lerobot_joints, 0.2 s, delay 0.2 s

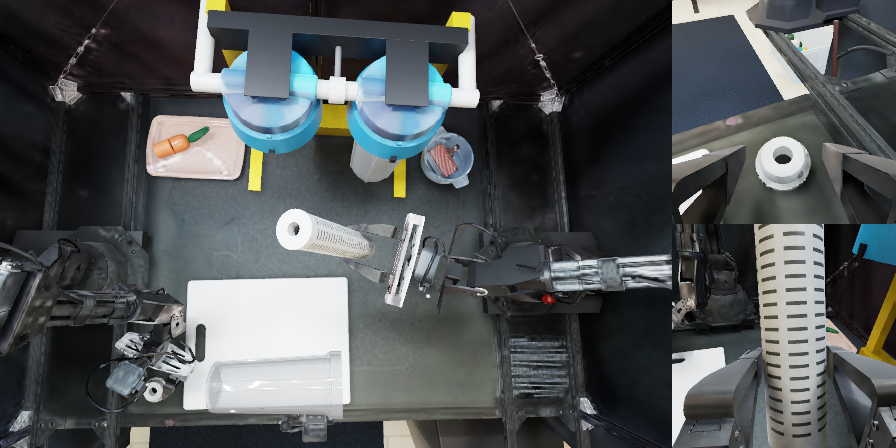R joints 3 -15 57 -150 41 152, 46 -55 248, 27 96 -7, 96 -26 11, 48. L joints -18 13 62 -77 61 164, -237 344 40, -80 33 -51, 39 92 -1, 60. Camera -7 0 856, 14 -5 -99, -1 -100 5
{"right_j1.pos": 3.5, "right_j2.pos": -15.3, "right_j3.pos": 57.0, "right_j4.pos": -150.3, "right_j5.pos": 41.2, "right_j6.pos": 152.3, "right_grip.pos": 78, "left_j1.pos": -18.2, "left_j2.pos": 12.9, "left_j3.pos": 61.9, "left_j4.pos": -77.4, "left_j5.pos": 61.0, "left_j6.pos": 163.7, "left_grip.pos": 98}

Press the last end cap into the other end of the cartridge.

{"right_j1.pos": 3.5, "right_j2.pos": -15.3, "right_j3.pos": 57.0, "right_j4.pos": -150.3, "right_j5.pos": 41.2, "right_j6.pos": 152.3, "right_grip.pos": 48, "left_j1.pos": -17.9, "left_j2.pos": 15.1, "left_j3.pos": 61.9, "left_j4.pos": -78.6, "left_j5.pos": 61.1, "left_j6.pos": 166.8, "left_grip.pos": 100}
